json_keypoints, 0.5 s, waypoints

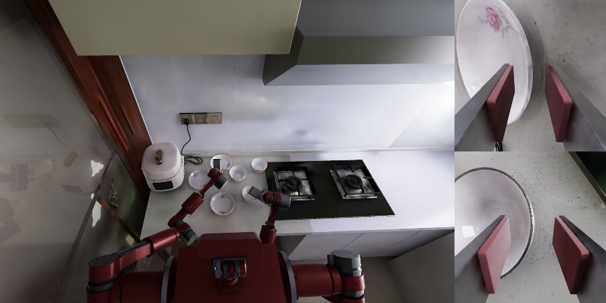R 491 -217 70, 49 -2 -87, -48 -84 -25, 34. L 711 11 40, 59 -17 -79, -80 1 -60, 24. Camera -119 19 1201, 66 -4 -75, -5 -100 1
{"right": {"points": [432.6, -214.0, 174.4, 504.1, -194.0, 76.3, 478.2, -239.0, 63.0]}, "left": {"points": [640.2, 31.8, 134.6, 693.3, 11.5, 26.7, 728.7, 11.1, 53.2]}}

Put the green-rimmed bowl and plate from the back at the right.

{"right": {"points": [444.8, -215.2, 153.1, 507.3, -208.9, 50.4, 497.7, -225.8, 45.5]}, "left": {"points": [649.7, 28.1, 122.2, 712.3, 7.7, 21.4, 728.4, 7.7, 33.3]}}
